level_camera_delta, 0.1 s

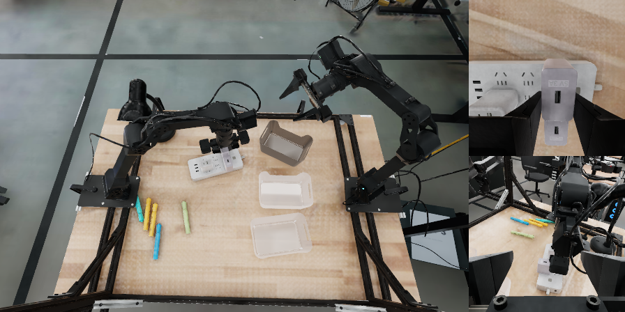R 172 597 445, -86 34 -38, -43 -11 89, 79. L -32 835 418, -2 100 3, 96 1 27, 28. Camera 923, 1 90 43, 100 -1 0

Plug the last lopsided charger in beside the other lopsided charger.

R500500500500500500501 L501502500500500500472
